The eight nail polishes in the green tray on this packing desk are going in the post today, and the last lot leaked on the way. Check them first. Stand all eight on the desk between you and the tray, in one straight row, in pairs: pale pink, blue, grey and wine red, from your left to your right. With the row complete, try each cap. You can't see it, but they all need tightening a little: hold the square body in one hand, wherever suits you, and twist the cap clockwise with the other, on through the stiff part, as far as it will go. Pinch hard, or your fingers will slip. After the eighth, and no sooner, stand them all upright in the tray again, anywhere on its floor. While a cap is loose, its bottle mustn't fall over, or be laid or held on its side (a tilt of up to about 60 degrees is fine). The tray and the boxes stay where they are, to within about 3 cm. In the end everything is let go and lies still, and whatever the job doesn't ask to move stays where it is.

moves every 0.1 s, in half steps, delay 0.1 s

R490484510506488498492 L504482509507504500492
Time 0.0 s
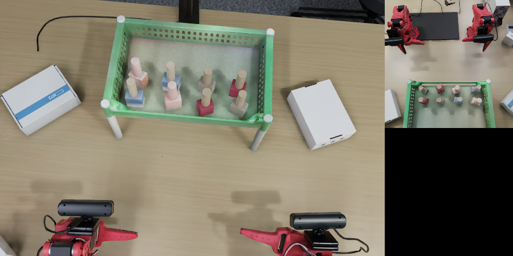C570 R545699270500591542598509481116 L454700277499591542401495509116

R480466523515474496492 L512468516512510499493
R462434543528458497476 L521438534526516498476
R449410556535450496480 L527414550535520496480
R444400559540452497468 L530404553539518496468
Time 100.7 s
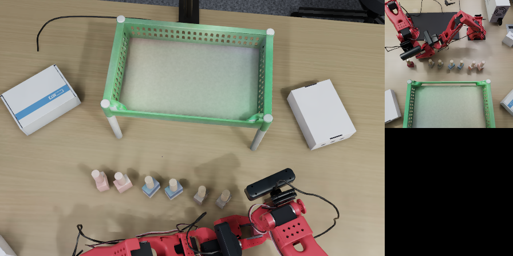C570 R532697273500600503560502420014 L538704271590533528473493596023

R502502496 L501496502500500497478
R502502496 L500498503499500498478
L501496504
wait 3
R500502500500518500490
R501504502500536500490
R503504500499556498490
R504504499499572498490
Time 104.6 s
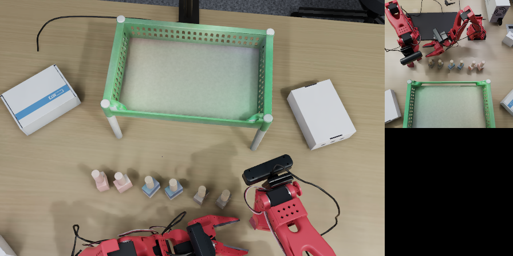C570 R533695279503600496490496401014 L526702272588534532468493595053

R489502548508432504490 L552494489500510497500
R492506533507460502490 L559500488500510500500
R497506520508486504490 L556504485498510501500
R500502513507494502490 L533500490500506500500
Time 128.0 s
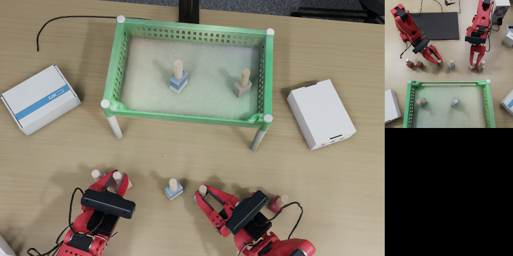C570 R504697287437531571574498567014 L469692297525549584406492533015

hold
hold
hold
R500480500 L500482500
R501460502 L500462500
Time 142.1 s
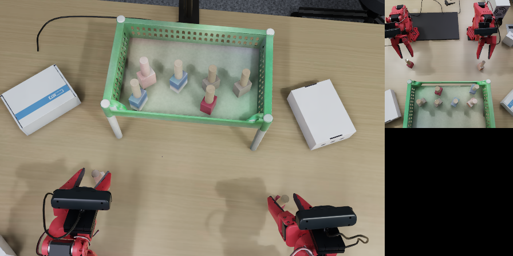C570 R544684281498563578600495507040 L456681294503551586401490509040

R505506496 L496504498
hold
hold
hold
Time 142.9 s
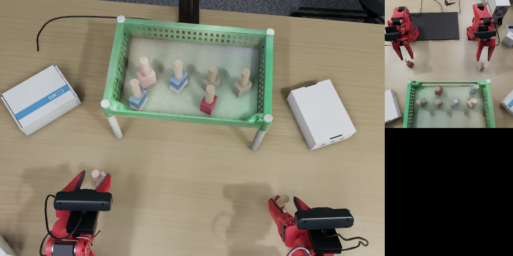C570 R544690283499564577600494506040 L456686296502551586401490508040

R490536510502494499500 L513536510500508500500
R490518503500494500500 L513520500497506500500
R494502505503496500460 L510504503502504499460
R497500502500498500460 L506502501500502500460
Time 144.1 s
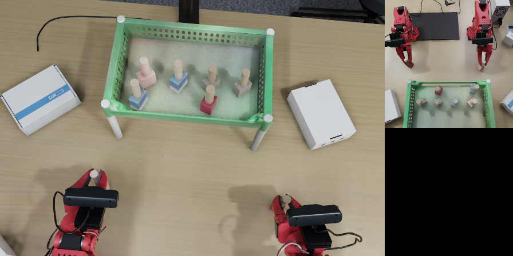C570 R543696285496563577599494510014 L458692298505552585401490512015

hold
R500480500 L500482500
R500460500 L500462500
R498428501 L498430501
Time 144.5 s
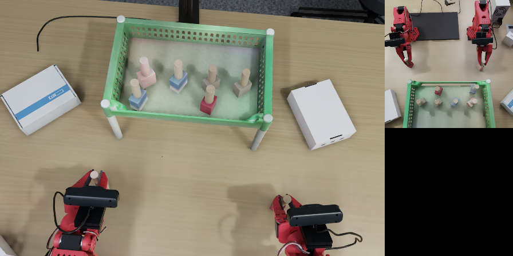C570 R543693285496563578599494510014 L458691297506556582401491513015

R500410500 L499398506507498500490
R501396504 L499384506509500498490
R500394503 L501382504507500500490
R490398520503494500490 L520384520507510500490
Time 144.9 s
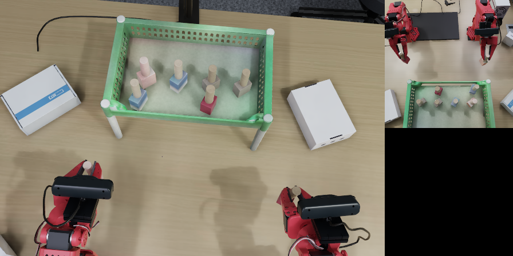C570 R543676285495564577599494511014 L458673298506554584401490514015

R480404540503488500490 L539394536506518498490
R469418558503486500490 L558408547506524498490
R461426572506484501490 L568416554506526498490
R457446580502486499490 L577442562506526498490
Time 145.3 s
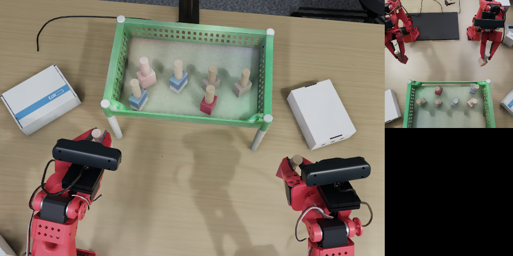C570 R536656297488564576598494520014 L470652307521555581405491531015

R457456580504488499490 L583458568508524497490
R475474546504492499490 L546478538504514499490
R469484556518492504490 L548482537517512492490
R457494580530492507490 L572486556526516488490
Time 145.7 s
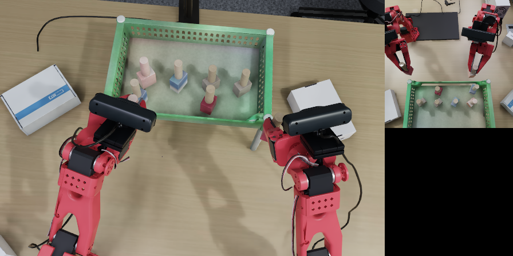C570 R530651309483563576596494526014 L482649317531553579410491542015

R458512574524492505490 L572506556523516490490
R468518554515494504490 L553504540520510490490
R481544534496498498490 L529532526500506500490
R491572522475500494490 L512562516483502510490
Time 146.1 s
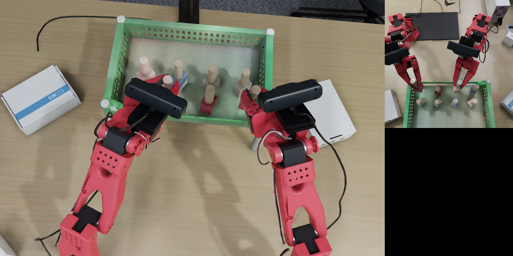C570 R523656322477554581595493531014 L495653327541545579414491549015

R497558512479500496490 L502548509486500508490
R500530503490500497490 L498524504
R502508499 L498508504
L498504501
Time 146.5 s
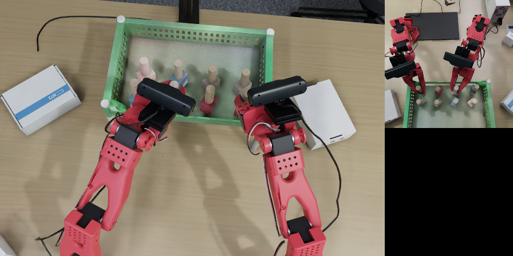C570 R522666324479564574594494532014 L497661328540551576414491550015

L497500502
L497500502
L497500502
L497500502
R501502502500500500518 L498500501500500500518
R501502502500500500518 L498500501500500500518
R500500500500500500515 L498500501500500500514
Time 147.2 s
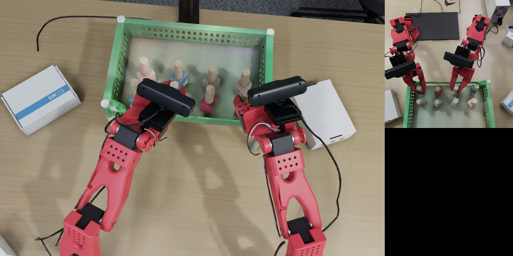C570 R522666324479563574594494532022 L497661328540551576414491550023

hold
hold
hold
hold
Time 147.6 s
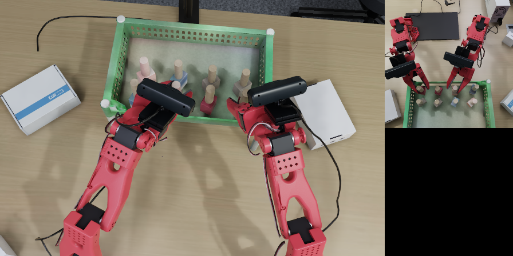C570 R522666324479563574594494532031 L497661328540551576414491550031

R510490500501504502500 L488490504500496500500
R520478500504508502500 L479478506500494500500
R519462488507506502500 L477460492503494498500
R518456477507504502500 L476452481508496497500
R517468452500502500500 L470466457497498502505
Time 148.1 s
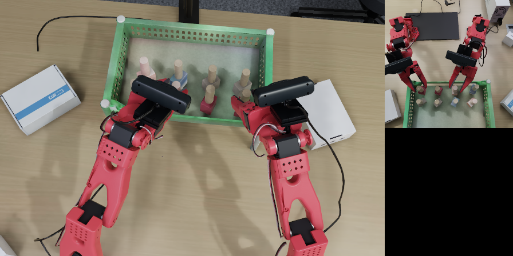C570 R523661323479560577595493530031 L494657328538551577413491549031

R521488434490502497500 L463484440483498508505
R523502430485502496509 L462498436478498511507
R523504428482502496509 L462492433482498509505
R518502447488502497507 L471494452486498505505
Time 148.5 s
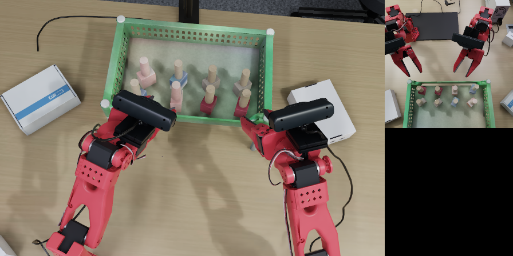C570 R528655307480564574595494530039 L487653313534562571414491549039

R510502467492502499500 L480496470491498504500
R507506482493502498500 L489500486494498502500
R505502494 L494494495
R504504499 L496496498
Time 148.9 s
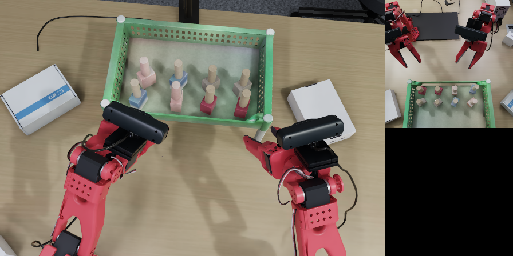C570 R529655303481566573595494530041 L485653310533566568414492550042

L496496498
R503502498 L496496498
R503502498 L496496498
L494498499
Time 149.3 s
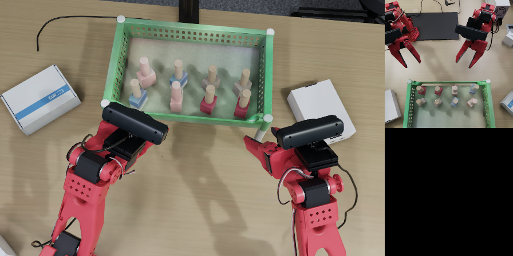C570 R529656303481567572595494530041 L485653310533565568414492550042

hold
hold
hold
hold
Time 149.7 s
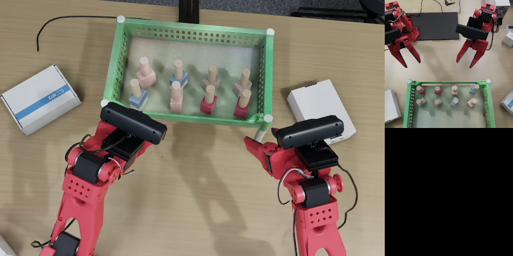C570 R529656303481567572595494530041 L484653310532565569413492549042

hold
hold
hold
hold
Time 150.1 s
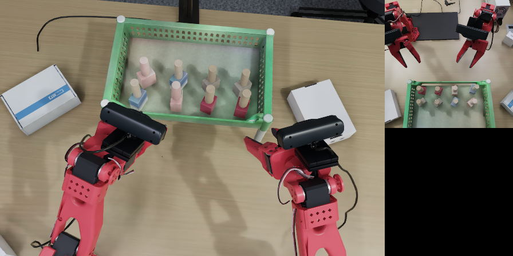C570 R529656303481567572595494530041 L484653310532565568413492549042

hold
hold
hold
hold
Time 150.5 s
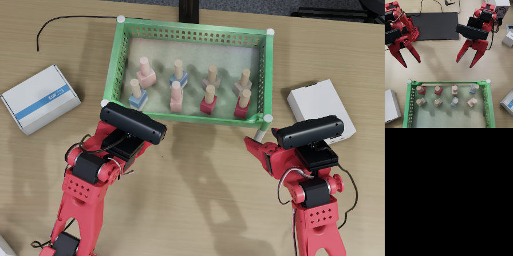C570 R529656303481567572595494530041 L484653310532565568413492549042

hold
hold
hold
hold
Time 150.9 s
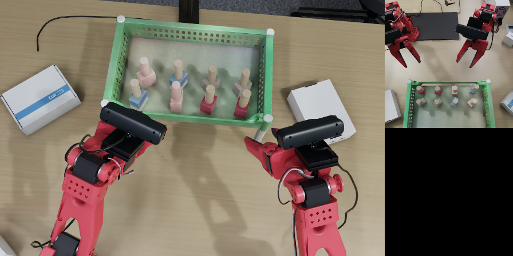C570 R529656303481567572595494530041 L484653310532565568413492549042

done
